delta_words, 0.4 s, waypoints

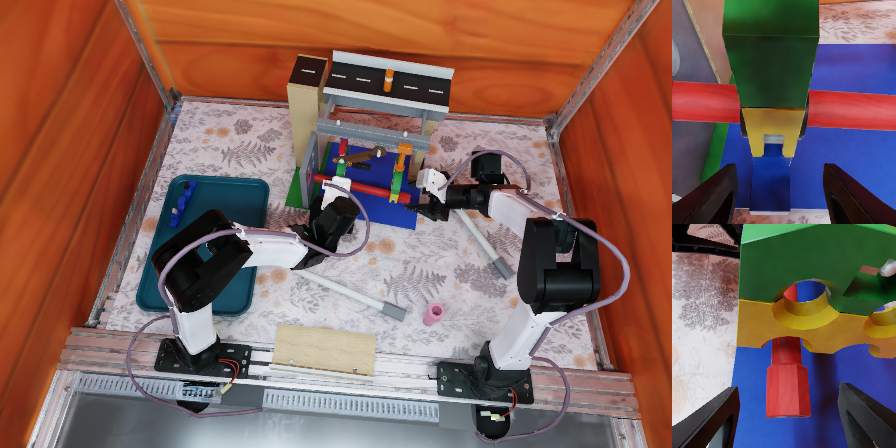R 195 836 521, -82 49 31, 21 -24 95, 55. L 17 851 519, 17 47 87, 98 1 -19, 48. Camera 940, 1 88 47, 100 -2 0

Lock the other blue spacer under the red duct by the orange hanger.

R right 6 down 17 away 3 tipnear 1 cw 2 tipright 3 open 2 L right 5 up 12 near 2 tipnear 1 cw 1 tipright 1 open 1
